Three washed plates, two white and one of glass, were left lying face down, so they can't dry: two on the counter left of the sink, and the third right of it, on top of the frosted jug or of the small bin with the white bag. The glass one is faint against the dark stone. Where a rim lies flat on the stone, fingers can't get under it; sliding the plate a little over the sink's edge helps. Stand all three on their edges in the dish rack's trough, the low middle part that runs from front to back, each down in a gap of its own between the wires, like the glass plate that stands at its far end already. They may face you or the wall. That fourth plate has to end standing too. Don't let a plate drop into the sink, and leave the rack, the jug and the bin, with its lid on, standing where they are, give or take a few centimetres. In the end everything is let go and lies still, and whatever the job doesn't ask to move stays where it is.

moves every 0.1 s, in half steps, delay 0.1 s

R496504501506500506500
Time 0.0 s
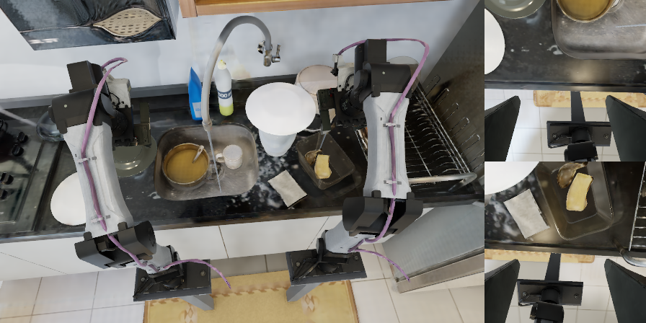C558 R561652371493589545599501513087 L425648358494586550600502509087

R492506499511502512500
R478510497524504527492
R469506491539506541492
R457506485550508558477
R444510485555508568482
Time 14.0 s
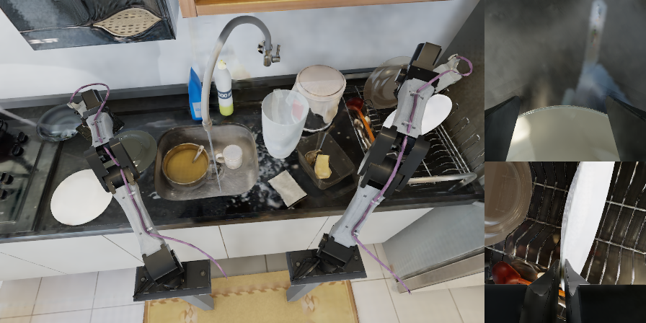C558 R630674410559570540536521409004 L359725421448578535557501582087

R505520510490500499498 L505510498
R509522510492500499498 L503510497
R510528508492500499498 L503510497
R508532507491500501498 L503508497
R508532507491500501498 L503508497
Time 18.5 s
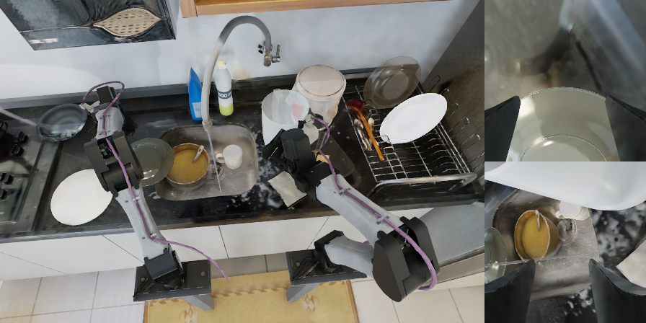C558 R515688376476552582578561484055 L378716410452583527555505583087

R370602461492472510500 L498416531518504508500
R370600466493470508500 L498422531518504510500
R372602466493468508500 L498424529516504510500
R371602468494464506500 L496424528516504510500
R366594472495462507500 L496424528518504510500
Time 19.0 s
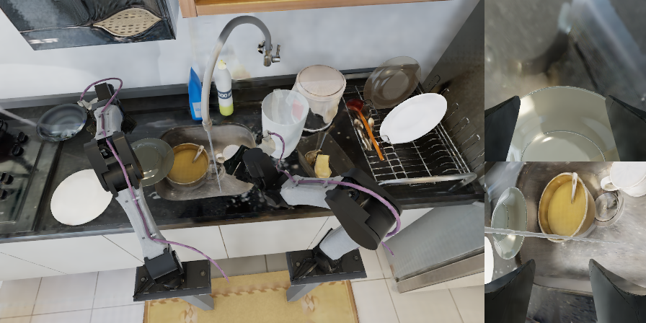C558 R486701374456545578573568502055 L378714410452583527555504583087

R354576481496456511500 L498436523514504507500
R346564485500452513500 L501448515511502506500
R350562488500450513500 L500456513509502505500
R354562488501448511500 L500470506505500504500
R374552486499452508500 L498486499
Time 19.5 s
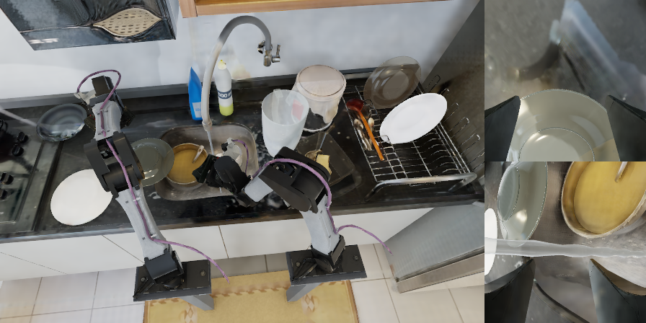C558 R454719376435538566564574521055 L378705414450580534557501582087

R391542484499454508500
R420528481500462506500 L498506495
R444522478501468504500 L499506496
R471516473499476502500 L499506497
R484512473497482501500 L497506497
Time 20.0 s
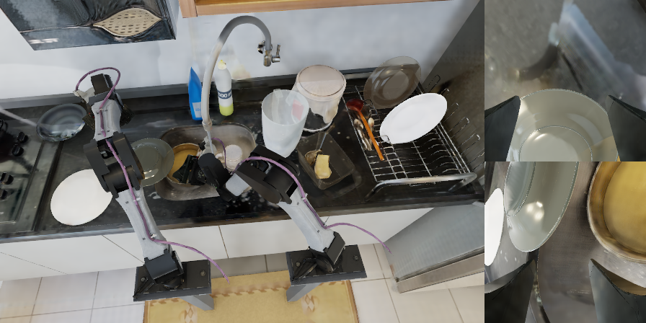C558 R436725379422533553555577533055 L378704414449579535557500582087

R492512474496486499500 L499504497
R493512477496488499500 L499504497
R495514477496488499500 L498504499
R496514475496488499500 L500504500
R496514480496490499500 L500504500
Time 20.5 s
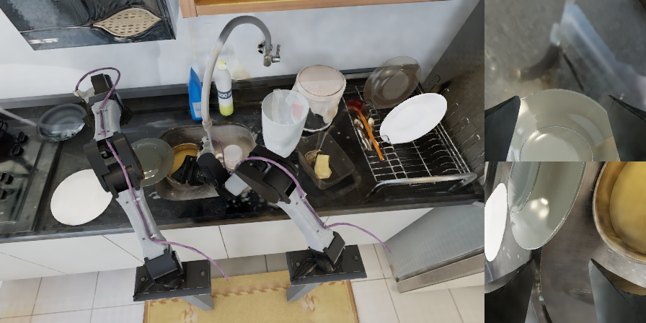C558 R435725378420533551554577534055 L378704414449579534556501583087

R499510485498494499500 L500504500
R501508490 L500504500
R502506494 L500504500
R503506497 L500504500
R505506498 L500504500
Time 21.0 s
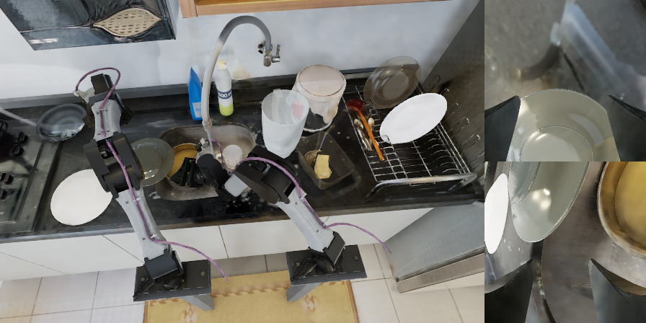C558 R434726375418533547552578536055 L378704414449579534556501583087

R504506499 L500504500
R504506499 L500504500
R504506499
R504506499
R504504499
L500504500
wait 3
R499498504495502502500 L493502489501494498500
R497500503490504505500 L485500476501490498500
R493500508478508516500 L468496446501476496500
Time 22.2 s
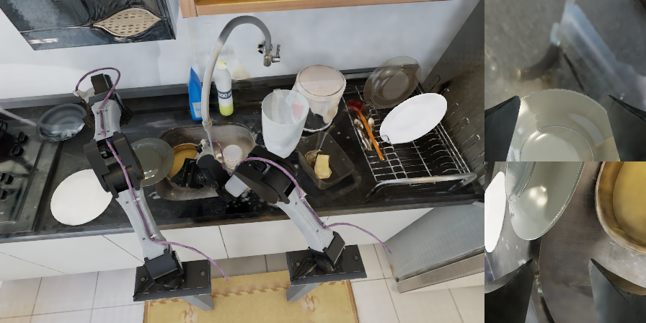C558 R435726375418534547552578535055 L378704414449579534556501583087

R489500513467512522500 L454492420500464494500
R485498520453518530500 L428474390503448492500
R476488526446520539500 L415458373507438492500
R471476534446522545500 L412456364509432493500
R472474539447522543500 L414462362509428493500
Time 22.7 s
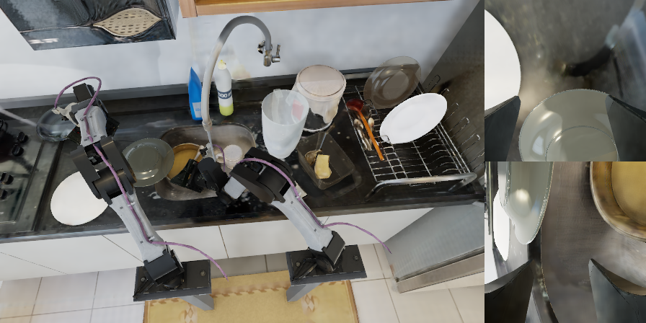C558 R433730375418534546544589513055 L367704396447583518533500595087

R470476538457518538500 L419474362507426492500
R465474539467514533500 L422482365505424491500
R461472539480510527500 L421486367507422492500
R461472539490506522500 L418482376510420495500
R462472536496504518494 L418492389510418497500
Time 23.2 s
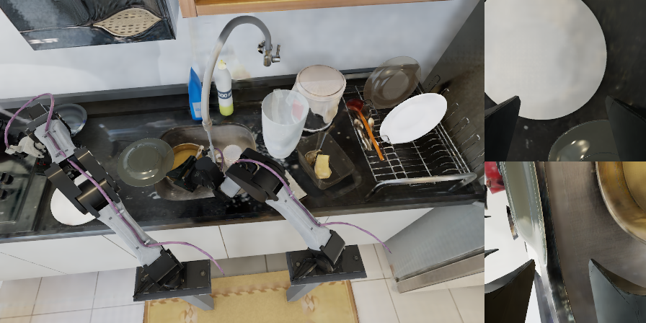C558 R427730379417530547528595489055 L351701367452588491484501599087

R465476532499502515494 L424514395506418494500
R474476527501502511492 L437540414503426492500
R478480522499502508500 L448552429501432492500
R485480518500502506484 L463542453502448494500
R488482515498502506487 L473532469503460499500
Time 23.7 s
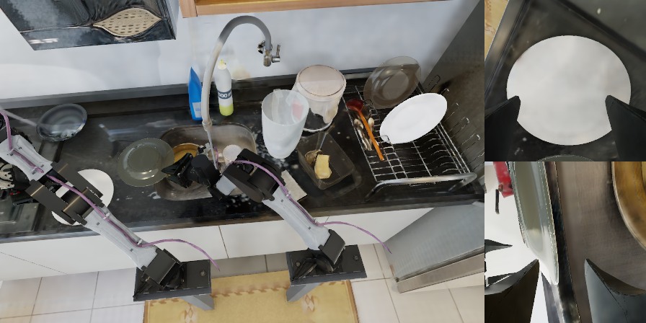C558 R423729383416525548523597489043 L338702347466590472440502580087

R491486514499502504460 L484520484502476501500
R494486513499502504467 L491516490500486500500
R495490513499502504485 L496516492499492497500
R499504508499502497490 L497518490499494497500
R497502508499500497490 L497520490497496497500
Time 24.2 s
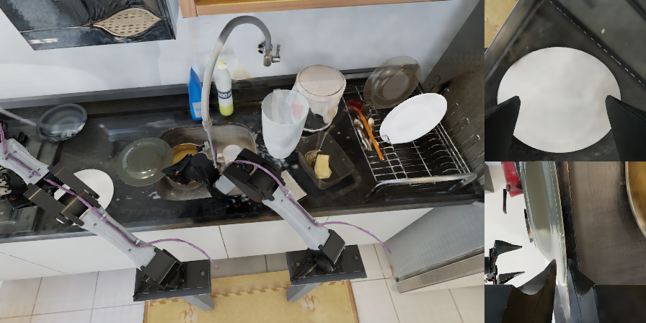C558 R421726383415522548519597489011 L335703346468590471430499572087

R498502506498500499490 L499520489498496495500
R501504504 L501520490498498495500
R503504503 L500512494
R501504503 L501506496
R503504503 L503504499
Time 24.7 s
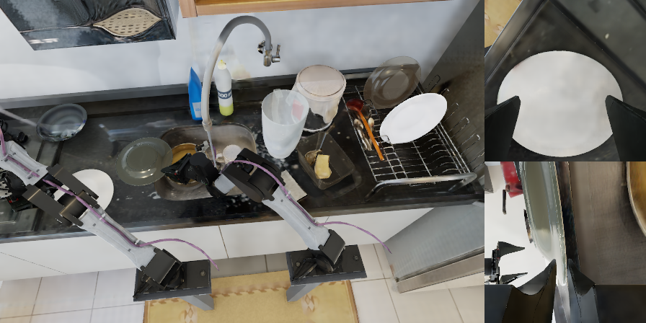C558 R421726384415523548520597489011 L335704345470590470429500571087

R503504503 L503504499
R503504503 L502504501
R503504503 L503504499
L504502499
L504502499
hold
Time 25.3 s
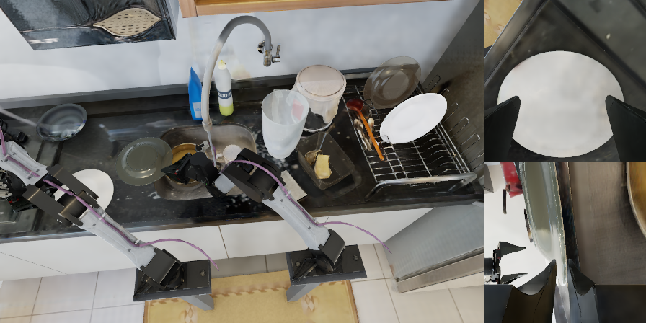C558 R421726384415523547520597488011 L335705344470590469429501571087

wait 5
R502494501502502501490
R502486501503502503490
R503466499507502511490
R504444499511502517490
R510412495513504524491
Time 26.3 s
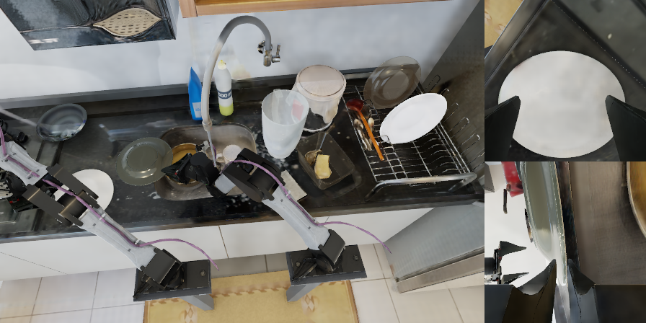C558 R421726384415521547518598489010 L335705344470590469429501571087

R513382492516506527491
R531350483511512523492
R544312477507516522492
R562286468497524514492
R574284462489528507493
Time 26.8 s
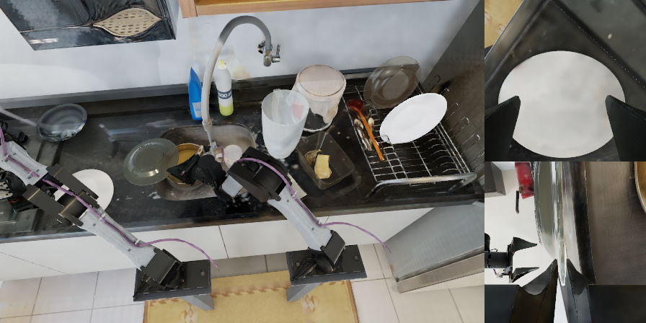C558 R430717381417520552516598488007 L335705344471590469429501571087

R594298456481532500495
R600312450480534497500
R605330447480532497500
R606344450482532498500
R604342456484530503497
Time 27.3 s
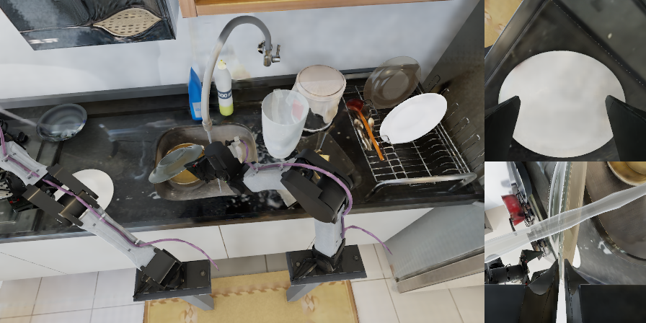C558 R453698370437551558533586461004 L335705344471590469429501571087

R600318461492530510497
R600304467497530514497
R600302475499530515497
R602300487504530514497
R610306494506532513497
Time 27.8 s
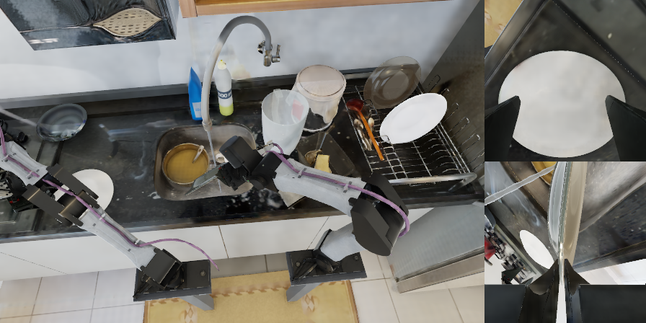C558 R478689357460576551543565437004 L335705344471590469429501571087

R621318500509530510497
R627332500509528505497
R633346506513526500497
R633358506516520497497
R636368511520514492497
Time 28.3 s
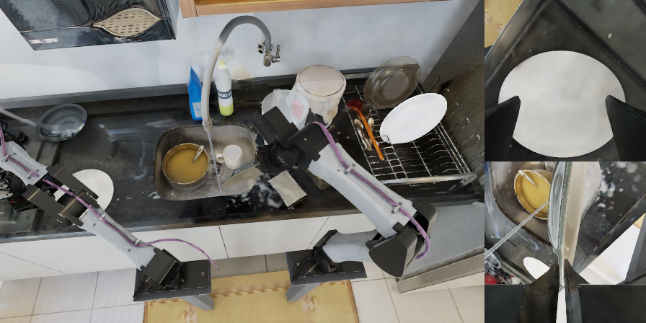C558 R510668355486588545535547419004 L335705344471590469429501571087

R640378512521508488497
R642388518523504483497
R643400522522500478497
R641414528521496471497
R641424532517494468497
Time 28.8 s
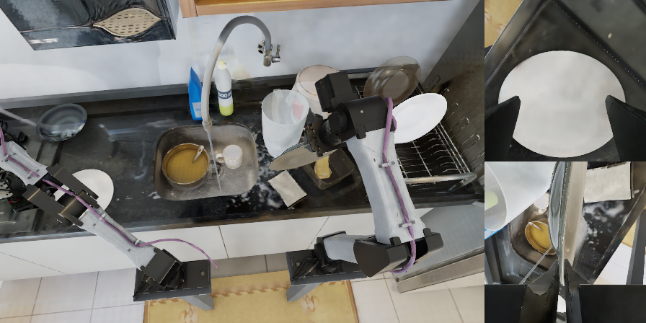C558 R544653359506590544526541413004 L335705344471590469429501571087

R641428532514492465497
R643430535513492462497
R642434536512492460497
R643438539510494459497
R646444542509496456497
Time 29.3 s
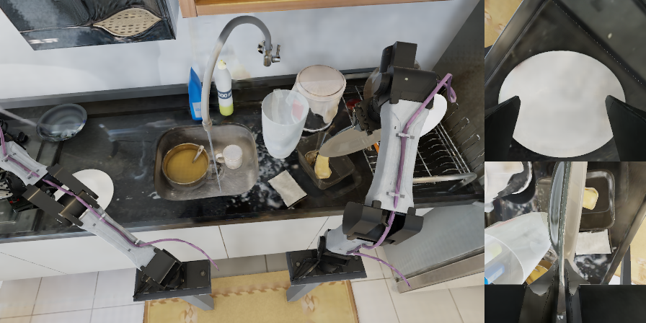C558 R576647368525588540527533410004 L335705344471590469429501571087

R651446546508500454497
R653458547504504451497
R653466547502506450497
R644482543500508451497
R635492538497512454497
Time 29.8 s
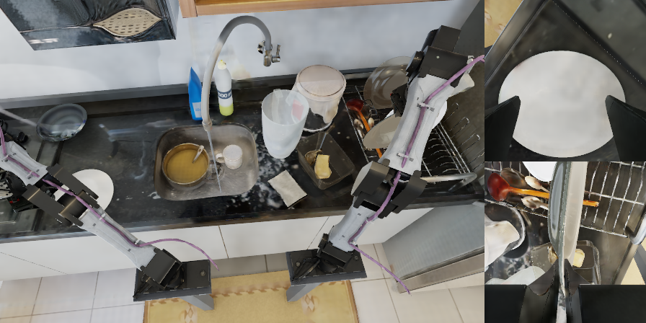C558 R604649379541585534529524407004 L335705344471590469429501571087

R613502529497512459497
R600508524497514461497
R578506514499512466497
R559514506495512471497
R542504500498510476497
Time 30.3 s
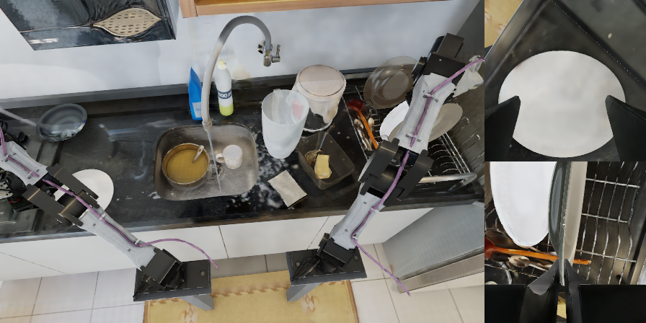C558 R627662389557579525526511404004 L335705344471590469429501571087

R532488498502508477497
R523464495505506479497
R519450494507506479497
R517446495509506480497
R517446495509506480497
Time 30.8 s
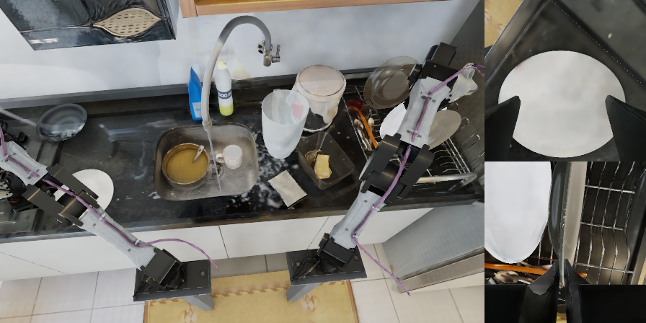C558 R630669389559578520525506403004 L335705344471590469429501571087

R514446496511504481497
R514448496510504482497
R508452494508504484497
R503456491506502487497
R500458494508500490497
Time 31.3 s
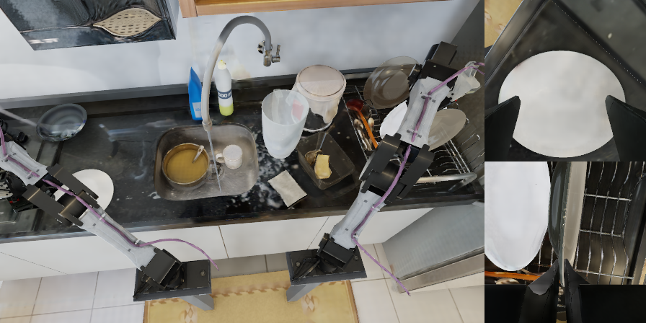C558 R632668390563575519523505403004 L335705344471590469429501571087

R495464496508500494497
R494476498506500496497
R496490501
hold
R499506502
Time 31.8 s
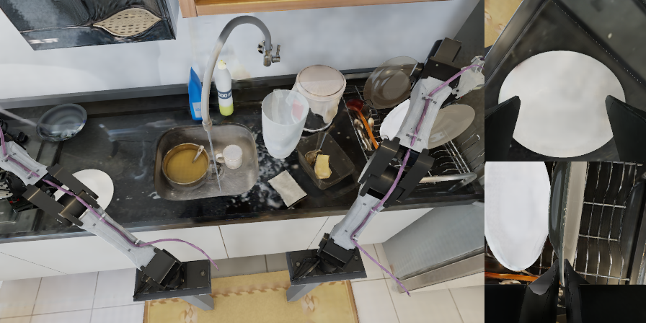C558 R633662388567572521523507403004 L335705344471590469429501571087

R499506504
R499506502
R499506502
R499506502
R499504502
R499504502
hold
R499504502
R499504502 L496508494
R499506502 L491518490
R499508502 L482534479499502502489
R501510504 L473546469499504502489
R501512504 L473556463500504500488
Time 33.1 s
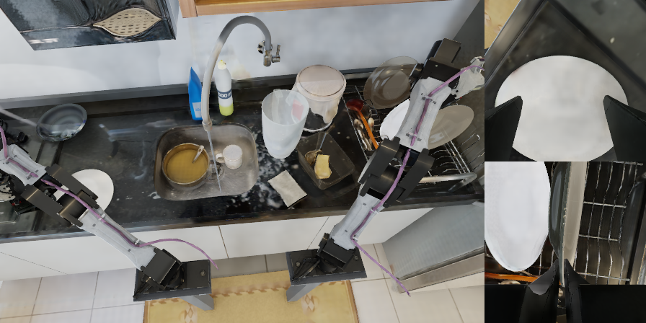C558 R633663388566572521523507403004 L334710343471590469430501571079

R501516504 L475560464500506500494
R499526502 L481556474
R499530502499498502497 L491550484
R498530499 L494536494
R497528497 L497532497
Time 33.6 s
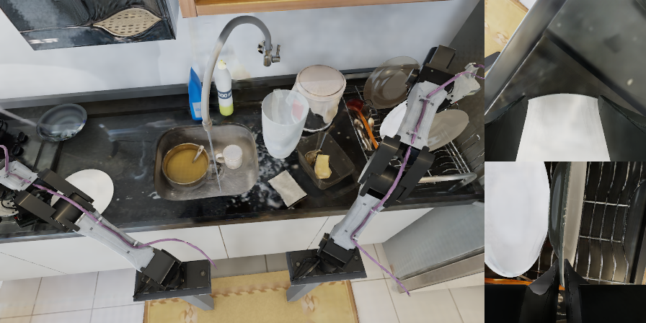C558 R633670389566572520523506403004 L330723338470590470431501572071

R494526498 L497524497
R492522497 L495522496
R493516502499498497497 L497518497
R495514502496498499497 L495514496
R495518507492498499497 L497514497
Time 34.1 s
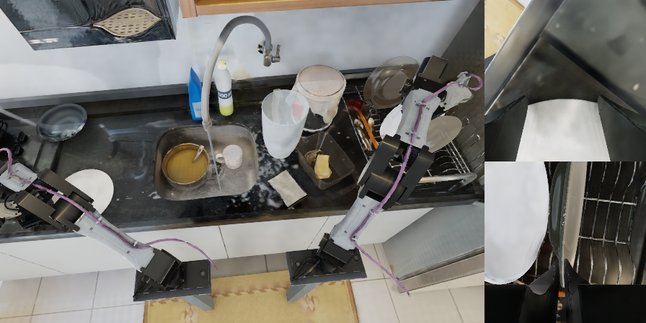C558 R633676390566572521523507403004 L330725338469590470432501573071

R497520509490498499497 L495514496
R499522510489500501497 L495514496
R501522509489500501497 L497514497
R504520506489500501497 L497514497
R506518506492500499497 L501514498
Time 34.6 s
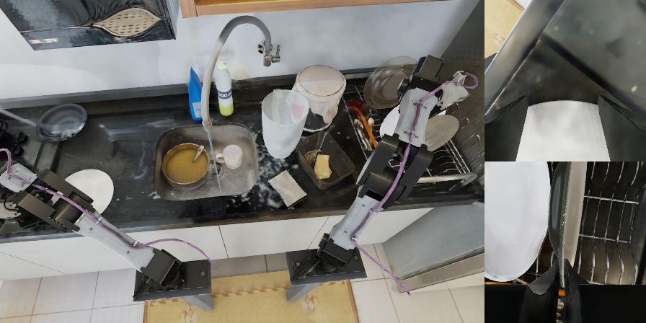C558 R632676391566572520524505403004 L330725338469590470432500573071

R507518505492502499497 L501512498
R507518505492502499497 L503512499
R507518505492502499497 L503512499
R505516504493500502497 L503510499
R506516502 L503508499
R504516501 L503508499
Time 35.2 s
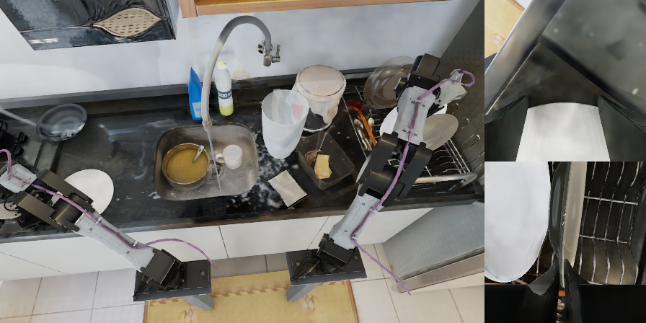C558 R632677392567572519524503403004 L329726337469590470432500573071

R503516499 L503508499
R503514499 L503508499
R503514499 L503508499
R501514498 L503506499
R501514498 L503506499
R501514498 L503506499
R501514498 L503506499
R499512497 L503506499
R501512498 L501506498
R501512498 L503506499
R499512497 L503506499
R501512498 L503506499
R501512498499500502523 L503506503
R499512497497500501523 L504506506
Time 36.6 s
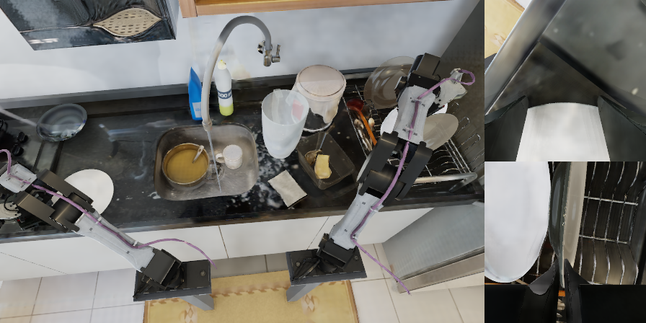C558 R632677392567572519524502403006 L329726337469590470432500573071

R495508496497500503518 L511506512
R484490499 L518508521
R474474495 L526508524
R466464495 L535508533
R442446490508494501500 L548508540
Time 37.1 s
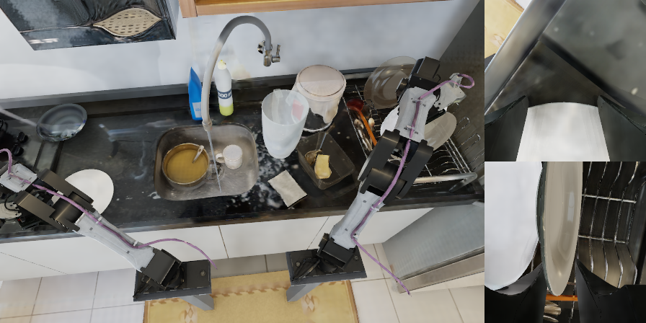C558 R633681391566574515523499403026 L330726338468590469431500572070

R420428487515488501500 L557508543
R386418480522478503500 L565508550503504492500
R363420474527472507500 L568508553506506489500
R340440472531464513500 L572508555508506488500
R330464473532458517500 L576508556508506488500
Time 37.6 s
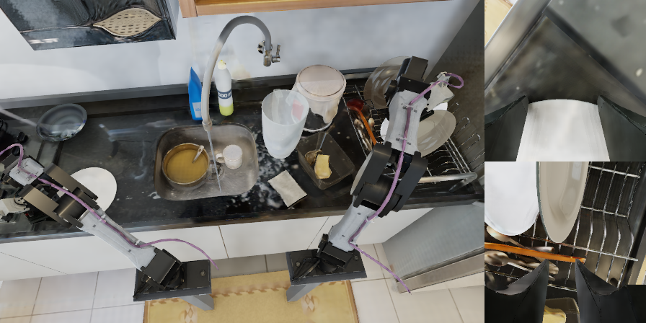C558 R616674386561576525533504406026 L333726340465587465429500570070

R324486475533456520500 L577508558509506486500
R324496477533456520500 L577508558509506486500
R324506477531458521511 L578508557511506487500
R326512476528460522511 L580508555512506485500
R329518475528462522519 L580508555512506485500
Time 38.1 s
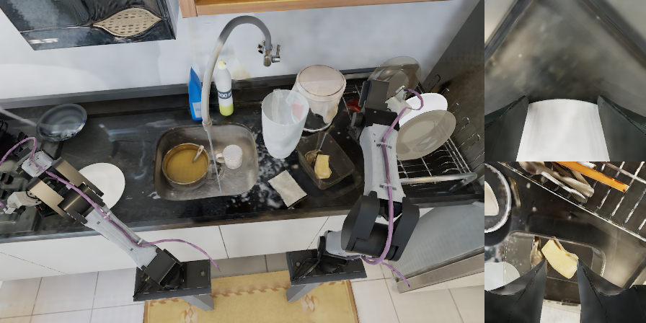C558 R583677380541575551557522421033 L340726345464586464429500571070

R331522473528464522513 L580508557512506485500
R334524472526464524514 L582508558512504485500
R338528472524466523507 L582506558512504485500
R340532472524468523500 L582506556512504483500
R345534472522470522500 L582508556512504483500
